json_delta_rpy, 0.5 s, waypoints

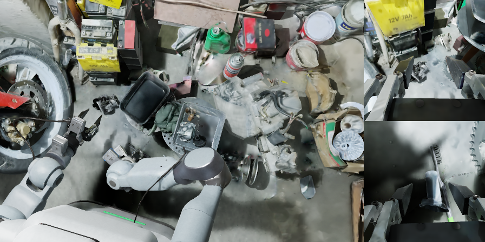R 262 53 37, 25 2 -97, 85 -48 21, 60. L 367 209 278, 79 -12 -61, -14 -99 2, 51. Camera 256 -147 1624, 13 3 -99, 29 -96 0

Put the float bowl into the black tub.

{"right": {"position": {"x": 1.4, "y": -23.6, "z": 175.5}, "rotation": {"roll": -0.8, "pitch": 3.5, "yaw": 12.6}, "grip": 0.60}, "left": {"position": {"x": 0.0, "y": 0.1, "z": 0.1}, "rotation": {"roll": 0.0, "pitch": -0.1, "yaw": -0.1}, "grip": 0.49}}
